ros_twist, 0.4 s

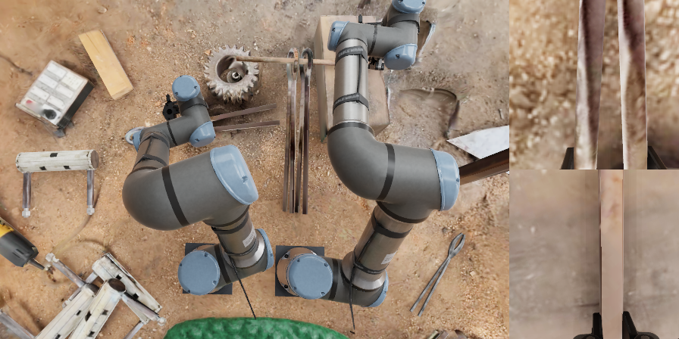R 683 -370 159, -1 0 -100, 100 -3 -1, 18. L 496 204 20, -1 0 -100, 98 20 -1, 55. Camera 77 -3 1245, 21 1 -98, 3 -100 0

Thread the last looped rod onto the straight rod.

right_twist: {linear: {x: 0.000, y: 0.000, z: 0.000}, angular: {x: 0.00, y: 0.00, z: 0.00}}
right_gripper: {position: 0.000}
left_twist: {linear: {x: 0.000, y: 0.000, z: 0.000}, angular: {x: 0.00, y: 0.00, z: 0.00}}
left_gripper: {position: 0.015}
